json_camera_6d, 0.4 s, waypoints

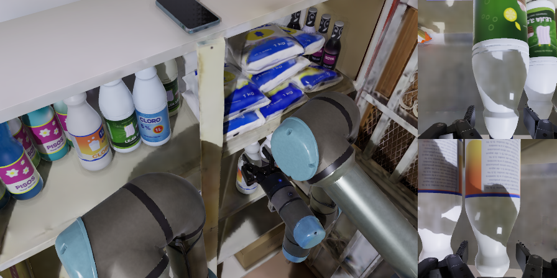R 138 46 1125, -39 -64 67, -92 28 -26, 65. L -274 225 938, -53 -50 68, -84 40 -36, 66. Camera 712, 0 -67 -74
{"right": {"position": [0.138, 0.046, 1.125], "rotation": [0.024, 0.718, 0.696, -0.923, 0.284, -0.261], "gripper": 0.065}, "left": {"position": [-0.274, 0.225, 0.938], "rotation": [0.092, 0.768, 0.634, -0.843, 0.400, -0.361], "gripper": 0.066}}

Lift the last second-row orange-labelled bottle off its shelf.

{"right": {"position": [0.144, 0.060, 1.104], "rotation": [0.025, 0.721, 0.693, -0.918, 0.290, -0.269], "gripper": 0.066}, "left": {"position": [-0.260, 0.237, 0.919], "rotation": [0.088, 0.771, 0.630, -0.847, 0.391, -0.361], "gripper": 0.066}}
